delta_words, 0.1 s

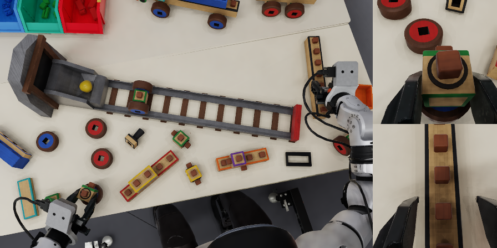R 350 774 292, -1 71 70, 100 0 1, 48. L -227 760 15, 34 51 79, 92 -2 -38, 31. Camera 822, 0 97 23, 100 0 0

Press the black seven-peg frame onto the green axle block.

R left 3 down 9 away 6 close 1 L right 0 close 31
